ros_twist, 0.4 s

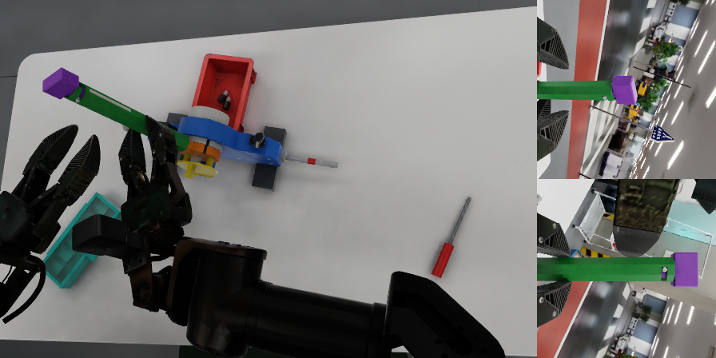R 544 126 223, 94 31 -11, 33 -88 33, 27. L 509 176 289, 87 -48 -5, -44 -83 35, 50. Camera 308 -204 862, 23 20 -95, 5 -98 -20

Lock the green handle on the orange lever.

right_twist: {linear: {x: 0.000, y: 0.000, z: 0.000}, angular: {x: 0.00, y: 0.00, z: 0.00}}
right_gripper: {position: 0.000}
left_twist: {linear: {x: 0.100, y: -0.056, z: -0.009}, angular: {x: -0.01, y: -0.01, z: 0.04}}
left_gripper: {position: 0.046}
